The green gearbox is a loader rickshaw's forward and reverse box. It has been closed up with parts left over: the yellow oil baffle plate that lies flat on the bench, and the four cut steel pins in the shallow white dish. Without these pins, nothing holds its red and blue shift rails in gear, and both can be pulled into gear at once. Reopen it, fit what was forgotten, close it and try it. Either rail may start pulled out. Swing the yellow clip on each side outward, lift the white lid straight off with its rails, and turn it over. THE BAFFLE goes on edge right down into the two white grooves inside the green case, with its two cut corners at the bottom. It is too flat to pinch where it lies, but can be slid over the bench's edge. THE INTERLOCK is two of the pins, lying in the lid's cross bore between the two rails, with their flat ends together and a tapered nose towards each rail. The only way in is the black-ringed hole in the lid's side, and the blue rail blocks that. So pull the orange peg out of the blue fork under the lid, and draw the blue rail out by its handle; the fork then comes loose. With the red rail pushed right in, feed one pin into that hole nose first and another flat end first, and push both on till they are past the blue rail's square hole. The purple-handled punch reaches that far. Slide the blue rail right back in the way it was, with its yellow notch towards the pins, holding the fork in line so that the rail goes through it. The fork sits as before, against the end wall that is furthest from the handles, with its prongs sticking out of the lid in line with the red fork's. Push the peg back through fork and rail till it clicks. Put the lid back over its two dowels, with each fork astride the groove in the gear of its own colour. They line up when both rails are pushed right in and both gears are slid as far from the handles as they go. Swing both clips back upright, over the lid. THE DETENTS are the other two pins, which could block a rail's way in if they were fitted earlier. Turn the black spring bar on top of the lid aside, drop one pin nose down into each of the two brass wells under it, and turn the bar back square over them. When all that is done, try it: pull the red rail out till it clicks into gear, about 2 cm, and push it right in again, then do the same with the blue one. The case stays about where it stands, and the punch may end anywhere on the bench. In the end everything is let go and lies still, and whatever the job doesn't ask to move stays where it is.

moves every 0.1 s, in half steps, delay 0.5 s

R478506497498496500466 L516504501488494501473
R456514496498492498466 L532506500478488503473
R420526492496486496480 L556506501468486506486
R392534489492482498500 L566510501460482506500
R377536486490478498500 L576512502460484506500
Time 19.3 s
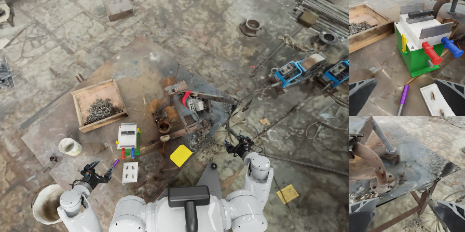C566 R579757337475559577595500531079e575742215 L402758303526561575595500468079e435729193

R424520490496486498500 L546502508478492505500
R422520490496486500500 L546518494462486506500e317304521
R400534489494482496500 L556526495454482506500e314328577
R374536488492476498500 L570536493444478507500e324364628
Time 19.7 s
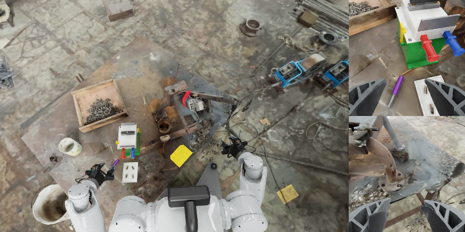C566 R565762336470562573592499539046e575742215 L410761302514578561598496482052e431724191

R375536486492476498500 L581546490436476507500e327378676
R374536488492476496500e472520533 L587554484430476509500e337378721
R374538488492478496500e462522538 L577556474429480511500e365390720
R370532490494478500500 L564556461431482513500e398404711
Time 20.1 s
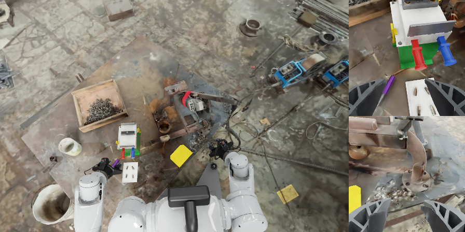C566 R546768334464566566587498549046e574743216 L416758307509582557599497488052e414709193

R380534492494478498500 L540546456443486513500e434430659
R390536497494482496500 L518530463463494512500e467460599
R415540510496488498500e444512531 L503510486488502507500
R439542521498494500500e439508521 L498504496
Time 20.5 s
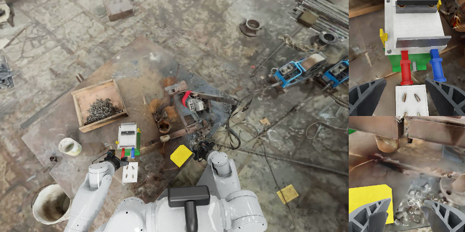C566 R522777331457571555578499563046e570746222 L425760313507589546600494498052e397696209

R465534520
R479524515
R490512508
R496502502
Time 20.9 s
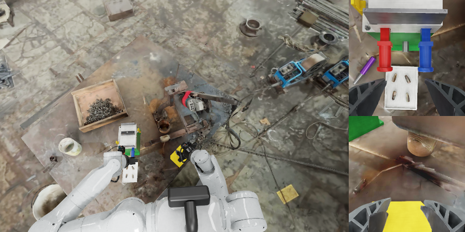C566 R500785330452574547569499572046e563749229 L430765307499597523600500504052e387687228

hold
hold
hold
R498508502 L500502510
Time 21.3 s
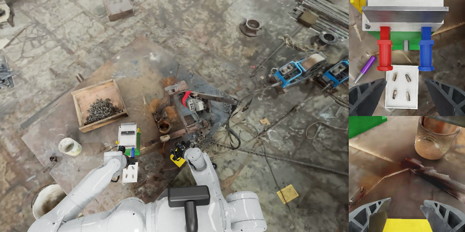C566 R496790333452575546569500572046e557750232 L430766307499597523600500504052e387687229

R498518502 L501504520
R498528500 L501502524
R500530500 L501498526
R500526498e478498491 L499498526
R500520498e474496491 L499498528
R498512498 L497496526
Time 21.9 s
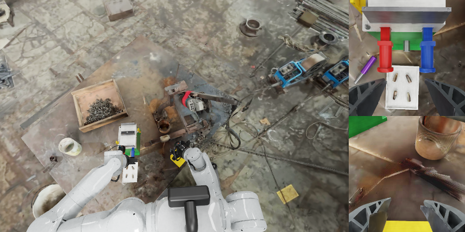C566 R495792334452574547569499572046e556750232 L430766309499597522600500504052e387686231

R502506498 L497494522
L497494516
L497494512
L498494510
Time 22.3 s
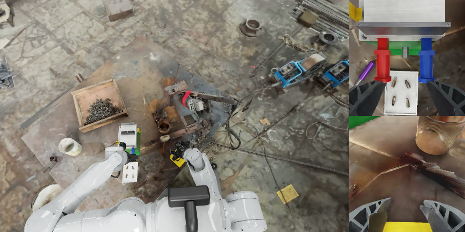C566 R495796334452574547569499572046e554750231 L430767313499598521600500504052e386684237

L498494510
L498494508
L498494508
L498494510
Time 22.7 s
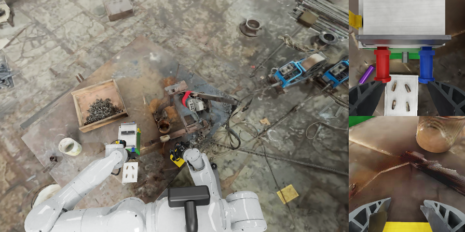C566 R495797334452574546569500572046e553750231 L430767314499598521600500504052e386683239

L498494510
L498494508
L498494508
L494484496504502498477
L491474484504504498477
L482462501507522488489
L471454525509540476500
L448448546525546469500
L459468524517536479500e506468460
L466480504509526486500e505480470
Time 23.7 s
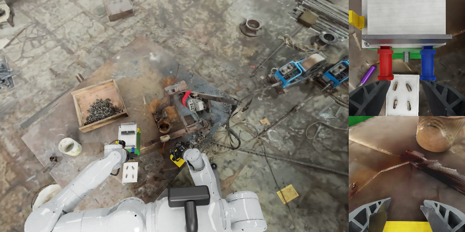C566 R495797334452574546569500572046e553750231 L429765313500598522600500503036e386684236

L474490495502514494500e503488482
L486498495
hold
hold
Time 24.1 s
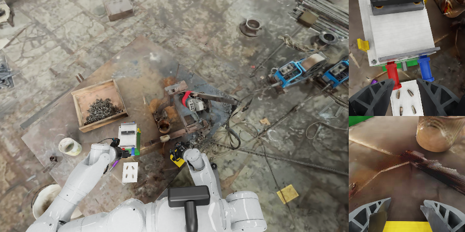C566 R495797334452574546569500572046e553750231 L426758319517594529597488481030e387684227

hold
hold
hold
hold
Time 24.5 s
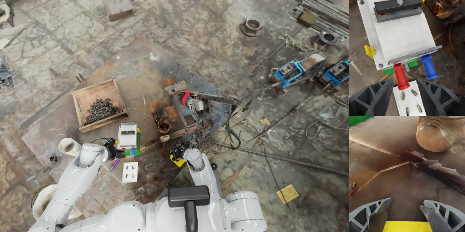C566 R495797334452574546569500572046e553750231 L423757319524592530595484473030e388682223

hold
L481494513512508497500
L465490526524514493500
L434488543536524494500
L417486556546538496500
L438494541519546517500
L469504521488550539500e482504575
L507494524480556547500e483502595
L507492524480554549500
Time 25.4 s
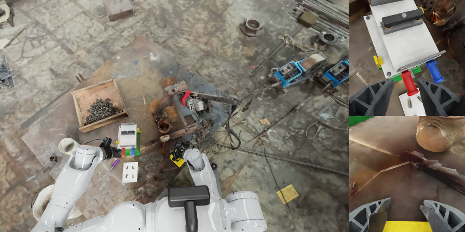C566 R495797334452574546569500572046e553750231 L417754325532585542589487457030e388682222

L513494521478554549500
L511494519478552549500
L513496517476552547500
L511496517476552547500
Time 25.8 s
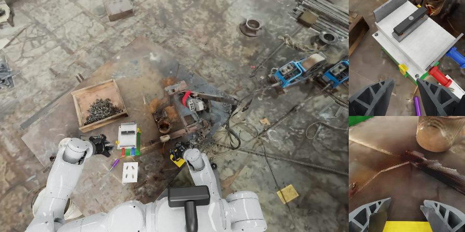C566 R495797334452574546569500572046e553750230 L408754329527592530568504426030e387682232

L509502514480544541500e526452589
L507508512484536533500e528446575
L494512506491520522500
L498520502496506506500
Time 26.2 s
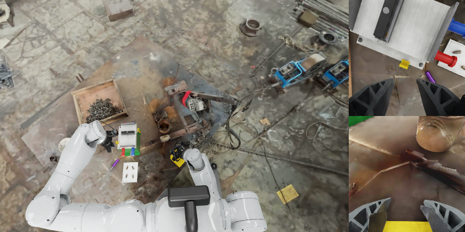C566 R495797334452574546569500572046e553750230 L410754332498600507531507405030e387678252

L498514504
L500506502e504490506
hold
L498498502
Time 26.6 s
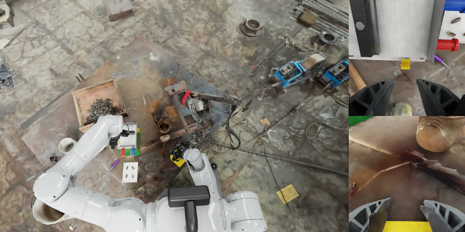C566 R495797334452574546569500572046e553750230 L411755334475597499505500400030e391672267

hold
hold
L500498504
L500498504
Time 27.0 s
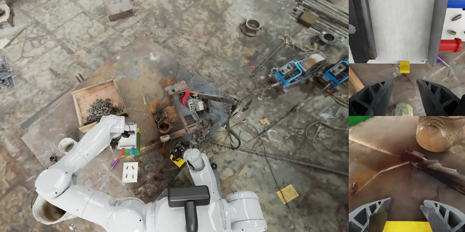C566 R495797334452574546569500572046e553750230 L411757334475597498505499400030e392671269

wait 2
L501494484506500492475
L502490466513500485475
L507486436521500473489
L514484419530502463500
L534502416532502459500
L554518424530500459500
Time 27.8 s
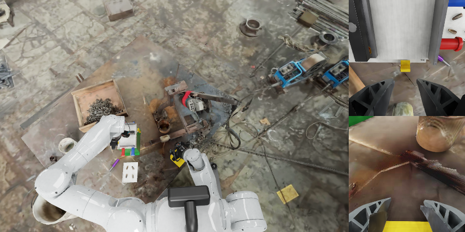C566 R495797334452574546569500572046e553750230 L411757334476597499504500400023e391672265

L553526440524500467500
L546530454517500475500
L527536481509500486500
L510542502
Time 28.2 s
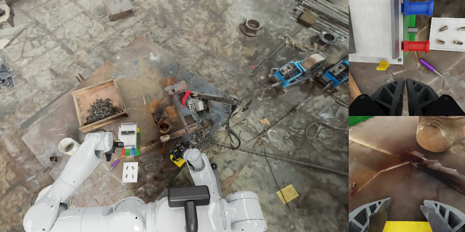C566 R495797334452574546569500572046e553750230 L413756318500598519506519402001e387684235

L501528516
L499512520
L499502522
L497500518
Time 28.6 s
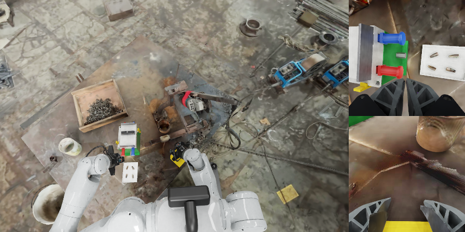C566 R495797334452574546569500572046e553750230 L422762310518593532510531405001e392695214

L498500510
L498498506
L501498488
L501498470
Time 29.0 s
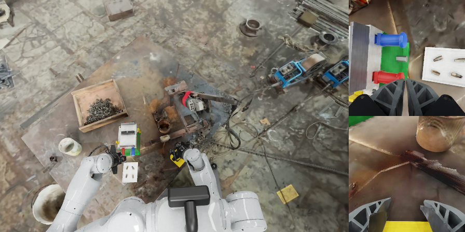C566 R495797334452574546569500572046e553750230 L423765314518593531510530405001e391694217

L529500473
L555502489
L566500497
L568500497e489498529
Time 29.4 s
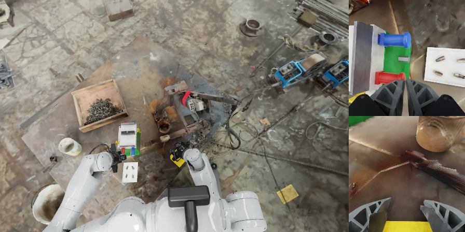C566 R495797334452574546569500572046e553750230 L422765315518593532510530405001e391694218

L546500510e488496535
L523498521
L505498524
L499500522
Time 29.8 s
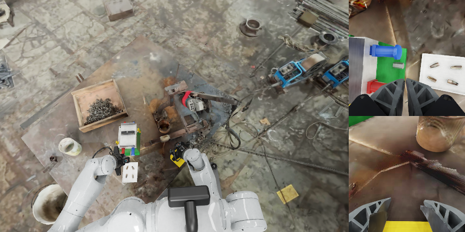C566 R495797334452574546569500572046e553750230 L430765311518593532511530405001e391694217

L497502512
L496500508
L498498504
L498498504
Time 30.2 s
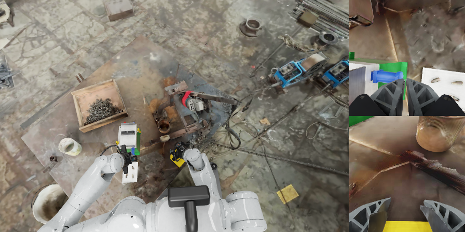C566 R495797334452574546569500572046e553750230 L437765314519593532510530405001e389693223

L498498504
L498498504
L498498504
L498498504
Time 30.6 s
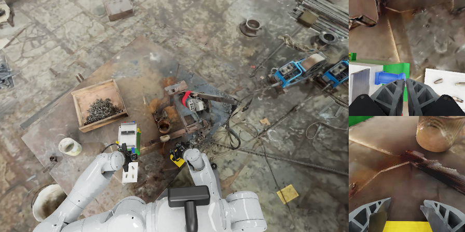C566 R495797334452574546569500572046e553750230 L437765315519593531510530405001e388692225

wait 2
L494486492
L491472480
L476464491498500494500
L460462506496502490500
L426454533496498492500
L412448544494498494500
L419464556483498519529
L433484561470498543529
L459500554465504554515
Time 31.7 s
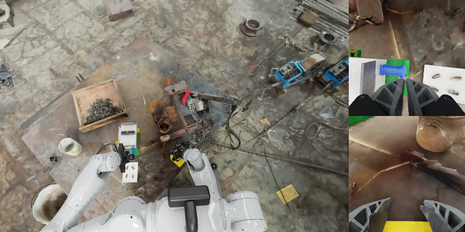C566 R495797334452574546569500572046e553750230 L432758315522593531510529405001e389693223

L472512545465504556500
L483526527470504545500
L485532517476502533500
L490536502485500517500
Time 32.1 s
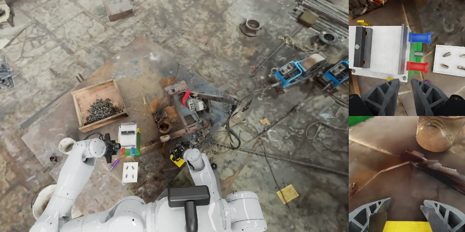C566 R495797334452574546569500572046e553750230 L416751326509598520509519402028e388684238

L496532494494500506500
L498522490e506492506
L500510490e504488504
L496502494
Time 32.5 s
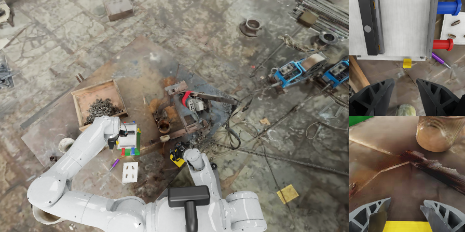C566 R495797334452574546569500572046e553750230 L411753335477597501504502400030e391668264

L500504492
L502506492
L502506492
L502504492
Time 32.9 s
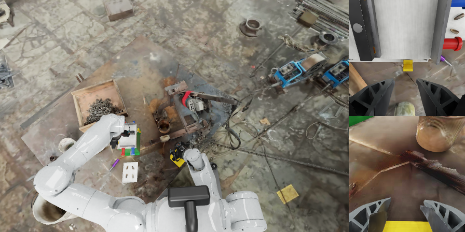C566 R495797334452574546569500572046e553750230 L411757335474597500504501400030e394666270

L502504492
L502506492
L500506492
L500504492
L500504492
L500506492
L500506492
L500504492
L500504492
L500506492
L500506492
L500506492
L502504492
L502504492
L500504492
L500504492
L500504492
L502504492
L502504494e510474506
L502504494e521448513
L494498498e529436515
L492498496e533438518
L492498496e524460511
L494498496
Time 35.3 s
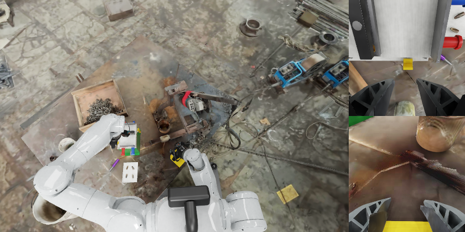C566 R495797334452574546569500572046e553750230 L411757335475597499504500400030e394664270

hold
hold
hold
hold
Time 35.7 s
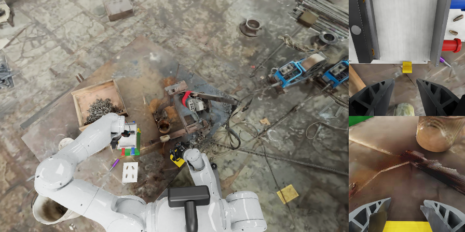C566 R495797334452574546569500572046e553750230 L411757335475597499504500400030e399653273

hold
R500502498
hold
R502502498
R504504498
R504508498e484496491
R508508494e485496487
R509504488
R517506483
R519508481
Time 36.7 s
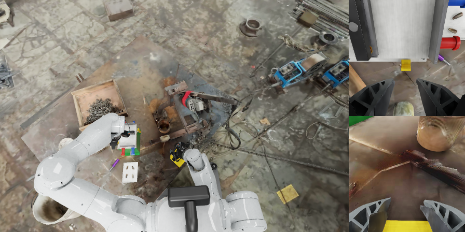C566 R495797333452574546569500572046e552749230 L411757334474597499504500400030e400652274

R519508481
R519508483
R519506483
R519506483e495494482
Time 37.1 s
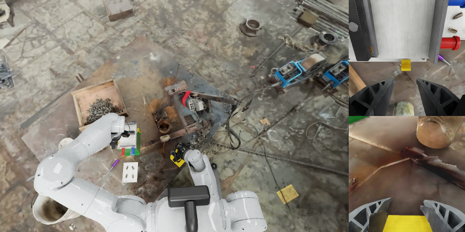C566 R497798332452574547569500572046e551749227 L411757334474597499504500400030e400652274

R517508485e493494484
R513506487
R513506487
R513506487
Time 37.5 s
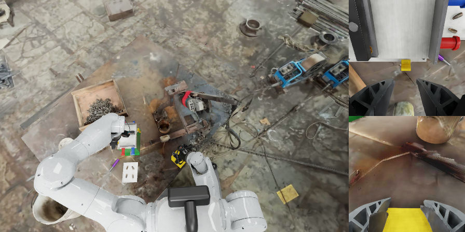C566 R500798329451574547569500572046e553748224 L411757334474597499504500400030e400652274

R513506489
R512508491
R512508491
R510506490
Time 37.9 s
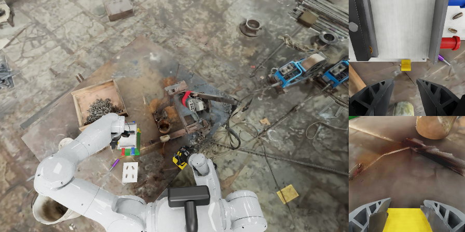C566 R502798327451574547569500572046e553747221 L411757334474597499504500400030e400652274

R510506490
R510506490
R511506488
R511508488
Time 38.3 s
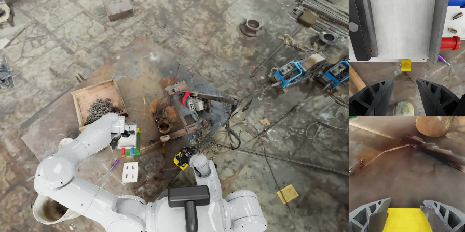C566 R503798326451574547569500572046e553747220 L411757334474597499504500400030e400652274

R513506489
R513506489
R512508491e494496492
R508508492e492498494
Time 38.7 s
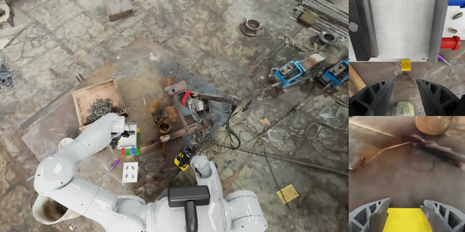C566 R504798325451574547569500572046e554746219 L411757334474597499504500400030e400652274

R506506494
R504506496
R504506496
R500500500500500500500
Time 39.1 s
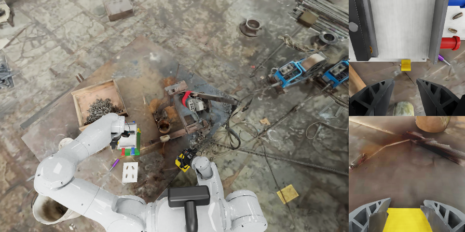C566 R506798323451574547569499573046e555746217 L411757334474597499504500400030e400652274

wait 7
L500514500
L500526500
L498536498
L498538500
L498532500
L500522500
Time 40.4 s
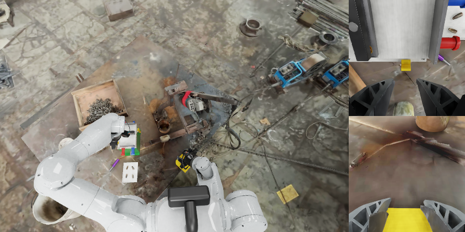C566 R506798323451574547569500572046e554745217 L411758335474597499504500400030e401652274

L498510502500498500494
L498504502500498500494
L498500502502500500488
L500500502502500500488
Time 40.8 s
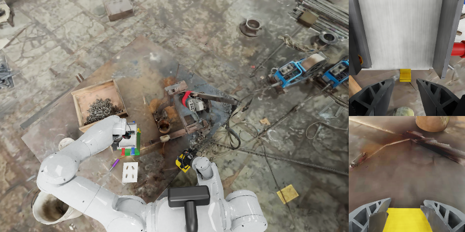C566 R506798323451574547569500572046e554745217 L411765334475597499503500400030e401655276

L498500500500500500489
L498500500500500500491
L498500500500500500494
L498500500500500500494
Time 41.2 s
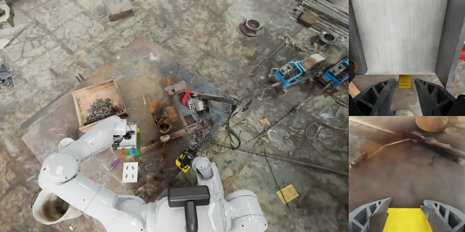C566 R506798323451574547569500572046e554745217 L411766334475597499504500400020e401656277

L486502499500500490504
L474504499501498480500
L462510498501496472500
L456516498501496470500
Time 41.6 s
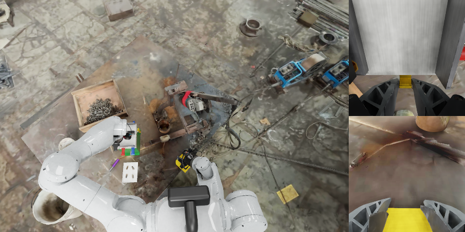C566 R506798323451574547569500572046e554745217 L411766334475597499504500400016e400656276

L460516498501496478500
L472514499501496486500
L482510499500496496500
L488506499
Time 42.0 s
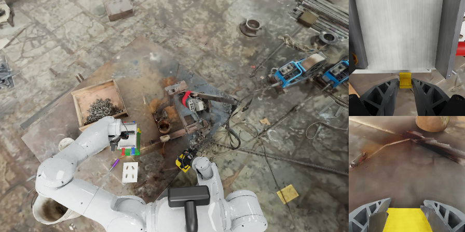C566 R506798323451574547569500572046e554745217 L409766334489599499502500400016e397658272

L492502500500498502514
L492502500500498500514
L494502500500500500509
L496502498
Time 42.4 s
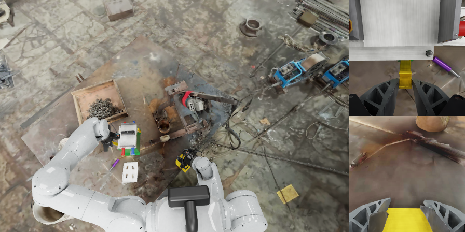C566 R506798323451574547569500572046e554745217 L404769334501600500503500400016e393662267

L496502498
hold
R496482504 L502482500
R492464508 L506464502
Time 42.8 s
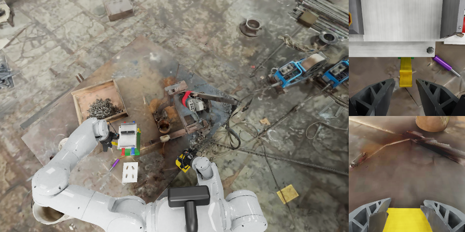C566 R506798323451574547569500572046e554745217 L404769334501600500504500400029e393662267

R492430500506492510494 L516430509
R499406486507486518494 L524408511
R493418478512474535495 L547418528504500494500
R475430475518460553500 L566436537502500490500
R479448473517458557500 L584464544501500488500
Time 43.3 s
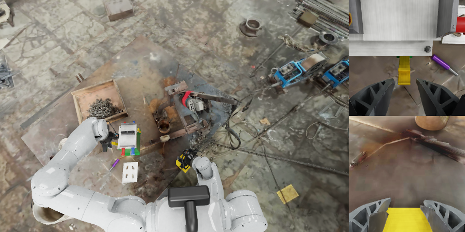C566 R506796323452575546569500572046e555745216 L404765334500600499504499400029e393661266

R479448475517458559500 L596486553503500484500
R477448477517458559500 L598498553501500484500
R477448479517458557500 L596498553501500484500
R475448479517458557500e532518580 L578510546501500488500
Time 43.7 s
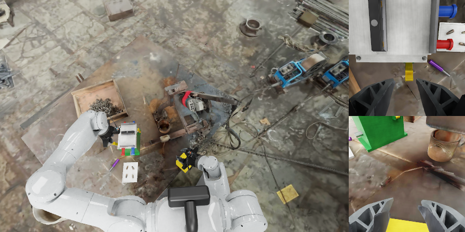C566 R502778318425554538551511585039e560746217 L413750338504600500504499400029e395656267

R473446481517458557500e530516592 L558524537500500490500
R475460479514462545500 L531544523
R477464487512470539500 L509556514
R484474491509480526500e549494570 L500548506
